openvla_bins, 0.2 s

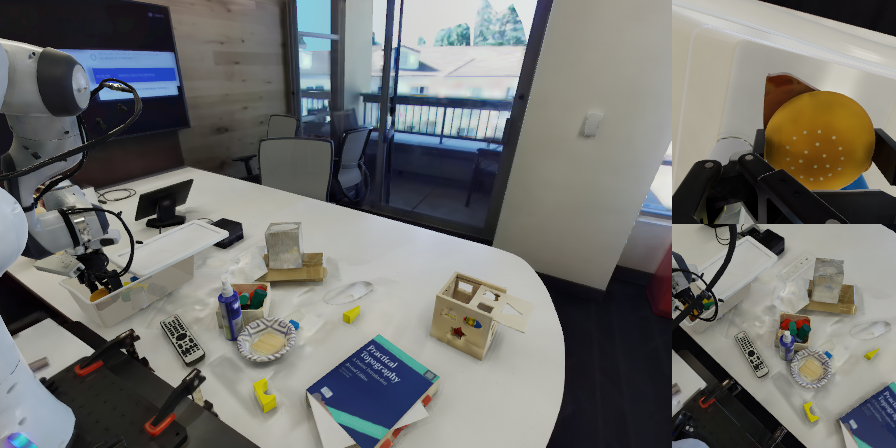R -689 218 978, 4 90 43, -95 -10 29, 75. Camera 669, 0 -90 -43

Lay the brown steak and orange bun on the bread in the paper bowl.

130 107 117 130 126 132 103
